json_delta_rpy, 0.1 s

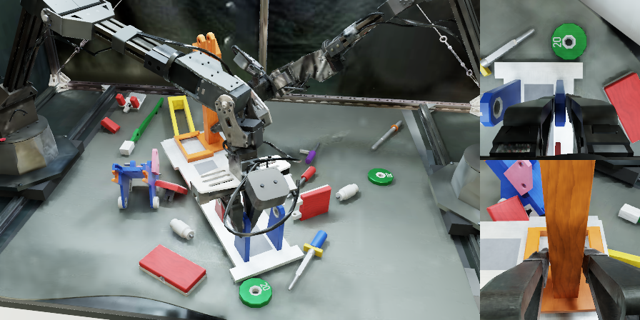R 94 82 100, -52 79 -32, 81 58 10, 22. L -196 -23 78, -14 -9 -99, -56 83 1, 9. Camera -745 -87 587, 82 11 -56, 13 -99 0

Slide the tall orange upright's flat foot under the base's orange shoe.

{"right": {"position": {"x": -0.1, "y": 0.3, "z": 0.4}, "grip": 0.00}, "left": {"position": {"x": 0.1, "y": 0.0, "z": -0.4}, "grip": 0.00}}
